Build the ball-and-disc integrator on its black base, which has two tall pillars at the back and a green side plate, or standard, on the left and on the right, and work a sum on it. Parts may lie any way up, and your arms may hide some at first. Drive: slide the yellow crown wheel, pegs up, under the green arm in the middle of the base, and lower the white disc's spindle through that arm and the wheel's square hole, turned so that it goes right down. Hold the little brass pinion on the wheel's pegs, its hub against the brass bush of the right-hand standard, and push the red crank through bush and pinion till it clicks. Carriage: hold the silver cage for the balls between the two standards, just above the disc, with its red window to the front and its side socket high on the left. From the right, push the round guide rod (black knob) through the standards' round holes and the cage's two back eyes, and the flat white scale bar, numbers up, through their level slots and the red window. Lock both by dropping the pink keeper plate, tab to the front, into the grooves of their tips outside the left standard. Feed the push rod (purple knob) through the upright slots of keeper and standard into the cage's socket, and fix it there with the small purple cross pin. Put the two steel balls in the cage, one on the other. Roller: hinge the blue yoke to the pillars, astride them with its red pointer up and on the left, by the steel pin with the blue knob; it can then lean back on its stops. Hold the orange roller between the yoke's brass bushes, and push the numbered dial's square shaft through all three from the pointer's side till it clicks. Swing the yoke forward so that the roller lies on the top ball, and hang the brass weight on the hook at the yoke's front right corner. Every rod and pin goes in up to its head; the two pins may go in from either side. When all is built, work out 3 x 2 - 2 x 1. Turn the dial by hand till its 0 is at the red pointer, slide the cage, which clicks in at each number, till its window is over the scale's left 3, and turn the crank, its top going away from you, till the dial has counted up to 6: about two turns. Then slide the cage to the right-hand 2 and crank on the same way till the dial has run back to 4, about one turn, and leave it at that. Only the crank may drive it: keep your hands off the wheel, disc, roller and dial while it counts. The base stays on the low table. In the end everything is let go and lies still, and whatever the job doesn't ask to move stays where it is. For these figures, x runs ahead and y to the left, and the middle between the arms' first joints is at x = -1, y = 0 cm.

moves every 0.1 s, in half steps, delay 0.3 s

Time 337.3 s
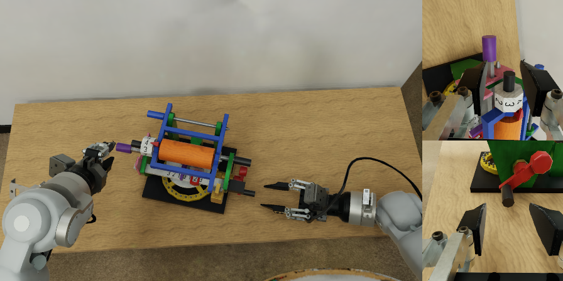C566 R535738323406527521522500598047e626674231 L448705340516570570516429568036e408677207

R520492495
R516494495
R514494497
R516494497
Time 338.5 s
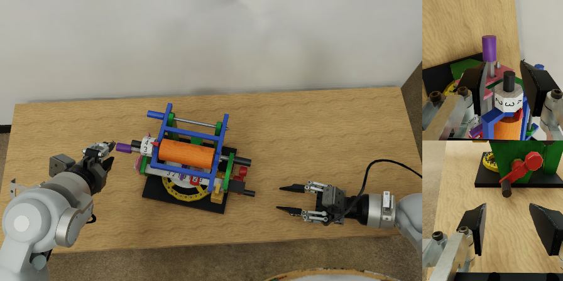C566 R543736322406527521521500598047e630670229 L448705340516570570516429568036e408677207

hold
hold
hold
hold
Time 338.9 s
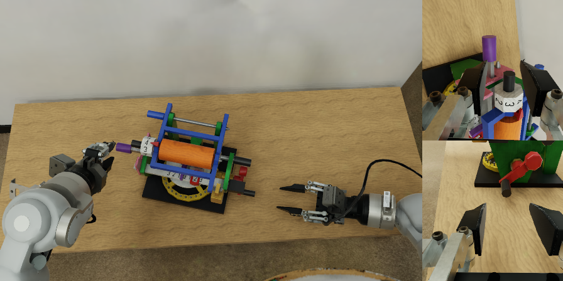C566 R543736322406527521521500598047e630670229 L448705340516570570516429568036e408677207

hold
hold
hold
hold
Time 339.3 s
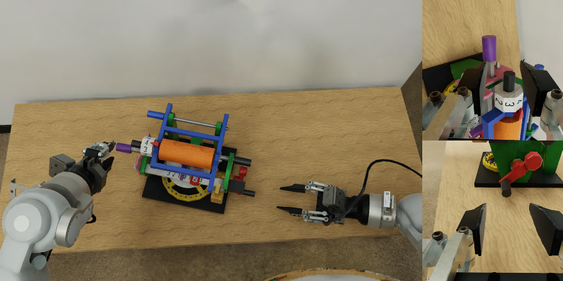C566 R543736322406527521521500598047e630670229 L448705340516570570516429568036e408677207

hold
hold
hold
hold
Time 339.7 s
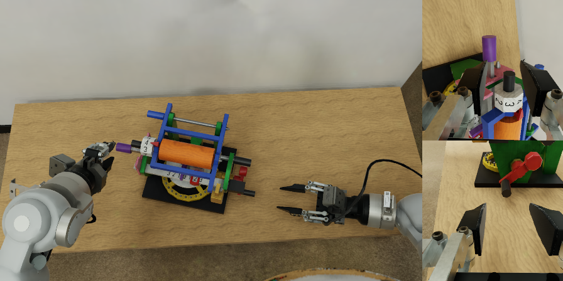C566 R543736322406527521521500598047e630670229 L448705340516570570516429568036e408677207

done
